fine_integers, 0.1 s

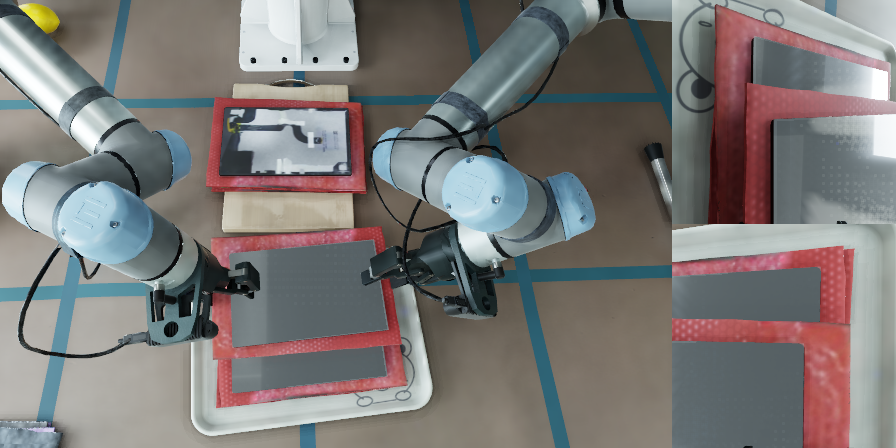R 637 -119 68, -2 26 -97, 5 -96 -26, 66. L 625 118 78, 3 -64 -77, 4 -77 64, 61. Camera 850 2 799, -41 7 -91, 6 100 5
63697,-11852,6798,-28780,-704,151,6585,62483,11841,7800,24432,674,197,6072

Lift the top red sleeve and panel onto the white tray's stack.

66098,-11502,6597,-28740,-747,139,6536,64785,11840,7513,24414,690,213,5996
